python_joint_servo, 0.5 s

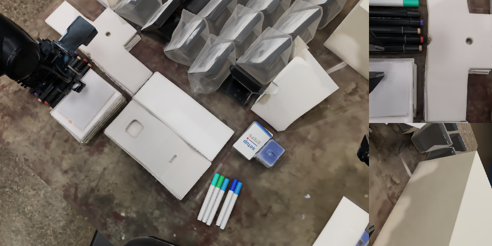R joints 11 -9 -15 -116 8 47 36, 457 -334 200, 78 20 -59, 25 -97 0, 107. L joints -44 65 -75 -91 84 54 13, 357 382 93, 12 -3 -99, -34 -94 -1, 29. Camera 189 33 1093, 16 6 -99, 34 -94 0
right.servo_j([0.190, -0.165, -0.268, -2.018, 0.146, 0.817, 0.622])
right.gripper.move(0.107)
left.servo_j([-0.772, 1.129, -1.316, -1.581, 1.461, 0.951, 0.231])
left.gripper.move(0.029)

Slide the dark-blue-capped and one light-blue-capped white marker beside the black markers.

left.servo_j([-0.630, 1.093, -1.203, -1.736, 1.607, 0.923, 0.507])
left.gripper.move(0.032)
